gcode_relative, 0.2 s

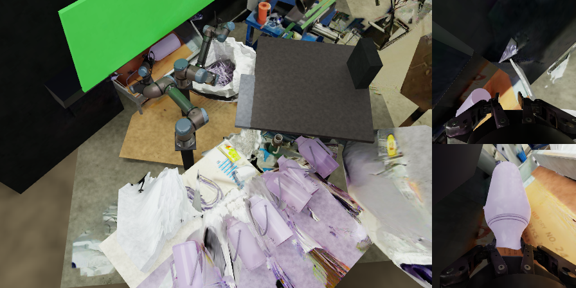R -313 678 165, 9 90 -44, 39 -43 -81, 58. L 239 868 276, -68 45 -58, 72 22 -66, 48. Camera 122 -1442 2481, 4 45 -89, 100 -8 1

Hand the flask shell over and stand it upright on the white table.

T1 G91 G1 X0.0 Y0.0 Z0.0 A0.0 B0.0 C0.0 S17.1
T2 G91 G1 X33.6 Y-8.9 Z6.5 A1.4 B-3.9 C-2.4 S48.2
